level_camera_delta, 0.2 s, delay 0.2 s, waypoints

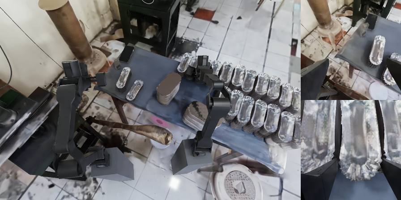R 311 836 640, 26 78 56, 90 1 -44, 59. L -312 621 473, -7 65 76, 100 -1 10, 86. Camera 915, -2 87 48, 100 2 0

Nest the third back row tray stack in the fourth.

R501471498499502501494 L500500500
